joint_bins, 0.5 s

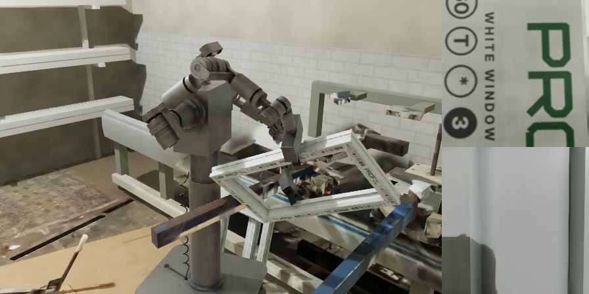R joints 37 85 75 64 45 72 146, 501 -240 1300, 10 55 -83, -7 84 54, 53. L joints 28 85 38 -50 101 32 123, 481 -18 975, 47 -84 -28, -49 -50 71, 81. Torso joints 141. Base. Camera 755 -1623 1840, -35 87 -34, 93 37 0

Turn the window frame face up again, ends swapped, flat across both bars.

128 128 128 128 128 128 128 38 128 108 118 99 123 125 151 255 128 128 128 128
